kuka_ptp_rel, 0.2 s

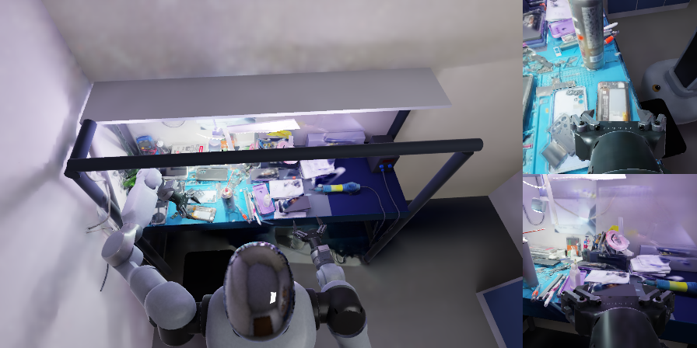R joints -105 72 32 128 13 -13 -1, 425 -220 129, 96 15 -24, 16 -99 2, 102. L joints 10 -45 30 -49 -12 -14 87, 536 275 29, -12 -56 -82, -98 22 0, 85. Camera -133 3 1338, 55 -3 -83, -6 -100 0

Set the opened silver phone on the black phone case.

L: PTP_REL {A1 -0.10, A2 -0.52, A3 0.20, A4 1.07, A5 0.08, A6 -0.61, A7 -0.14}
L: GRIP(85.5)
